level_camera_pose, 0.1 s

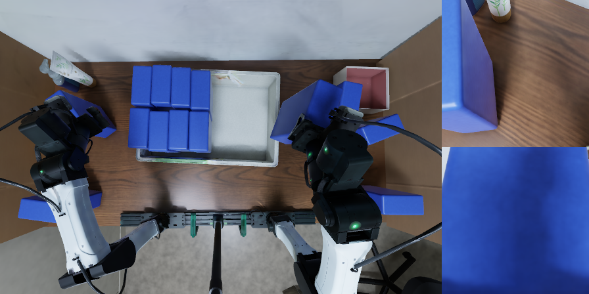R 243 460 90, 21 62 75, 94 8 -33, 67. L -437 563 124, -40 70 59, 86 7 51, 93. Camera 867, 0 100 6, 100 0 0
R561615272521562575594508467067 L391641281460570559586507551093

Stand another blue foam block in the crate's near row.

R552620279513564576596512474056 L381645283460569560585504552093
